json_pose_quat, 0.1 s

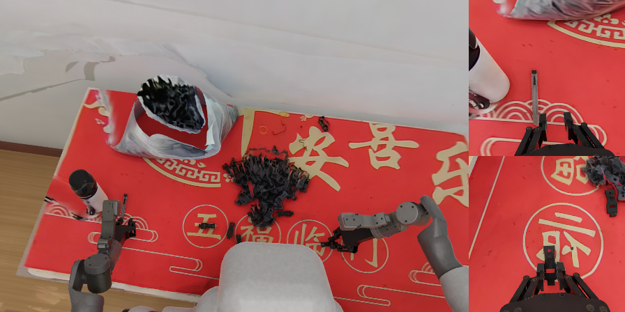R 304 -218 58, -12 66 -74, 99 16 -2, 17. L 326 405 77, 74 3 -67, 4 -100 -1, 24. Camera -38 57 1239, 46 3 -89, 6 -100 0
{"right": {"position": [0.304, -0.218, 0.058], "rotation": [0.280, -0.606, -0.708, -0.228], "gripper": 0.017}, "left": {"position": [0.326, 0.405, 0.077], "rotation": [0.010, -0.913, -0.016, -0.408], "gripper": 0.024}}

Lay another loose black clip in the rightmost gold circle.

{"right": {"position": [0.311, -0.285, 0.059], "rotation": [0.298, -0.524, -0.773, -0.195], "gripper": 0.000}, "left": {"rotation": [0.010, -0.913, -0.016, -0.407]}}
